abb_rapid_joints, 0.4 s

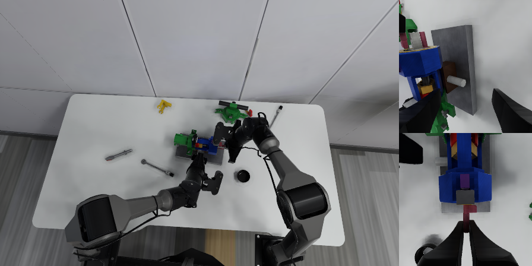R joints 19 109 -78 16 56 -71, 358 -132 109, 4 27 -96, 99 -15 0, 7. L joints -64 112 -65 53 39 -1, 280 -24 85, 59 -8 -80, -78 20 -59, 70. Camera 58 -45 958, 38 3 -92, 5 -100 -1
T_ROB_R: MoveAbsJ [19.2,108.8,-77.6,15.5,56.3,-71.1], vmax, fine, tool0;
T_ROB_R: g_MoveTo 6.8;
T_ROB_L: MoveAbsJ [-64.4,111.7,-65.5,53.1,39.1,-1.3], vmax, fine, tool0;
T_ROB_L: g_MoveTo 70.2;

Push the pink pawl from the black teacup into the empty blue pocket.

T_ROB_R: MoveAbsJ [19.3,109.6,-78.6,14.9,56.9,-71.2], vmax, fine, tool0;
T_ROB_R: g_MoveTo 0.0;
T_ROB_L: g_MoveTo 70.5;
